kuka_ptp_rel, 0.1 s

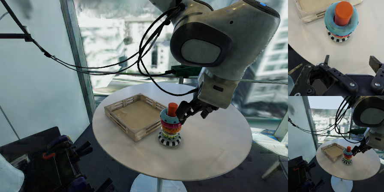R joints -7 28 -26 -105 38 121 57, 580 -244 191, 13 32 -94, 95 -32 2, 87. Camera 207 -444 489, 55 69 -47, 78 -62 0

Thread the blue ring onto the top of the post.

PTP_REL {A1 0.07, A2 -0.09, A3 -0.02, A4 -0.12, A5 0.09, A6 0.14, A7 0.19}
GRIP(87.8)
